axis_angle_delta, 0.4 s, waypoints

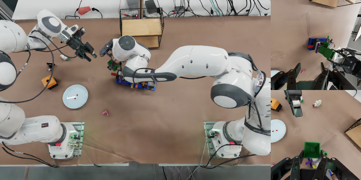R 419 183 208, 25 30 -92, 79 -62 1, 47. L 457 323 222, -38 -61 -69, 1 -75 66, 60. Camera -57 34 1055, 33 2 -94, -1 -100 -2

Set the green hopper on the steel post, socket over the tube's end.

right position: 0.0 0.1 -0.8; rotation: -0.99 -0.03 0.14 2.2; gripper: 0.7
left position: 0.0 0.0 0.0; gripper: 6.0
